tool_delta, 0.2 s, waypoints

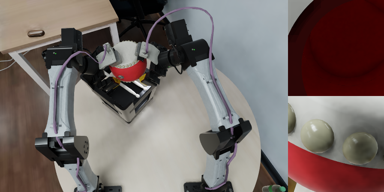R -10 549 443, -71 65 28, 18 -22 96, 94. L -129 564 442, 62 69 37, 30 23 -92, 94. Camera 889, -2 87 50, 100 2 0

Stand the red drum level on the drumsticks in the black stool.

R515516542497502496499 L480479497501508503500
